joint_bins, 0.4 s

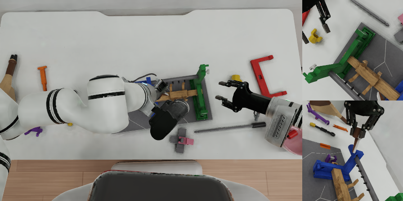R joints -4 84 -103 -76 122 58 -137, 321 -204 178, 46 75 -48, 82 -16 55, 39. L joints -60 -103 127 105 133 86 -130, 311 -11 201, 26 -28 -92, -64 67 -38, 18. Camera 145 3 861, 22 1 -98, -2 -100 -2

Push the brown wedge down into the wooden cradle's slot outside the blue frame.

128 128 128 128 128 128 128 173 110 123 147 116 131 137 160 0
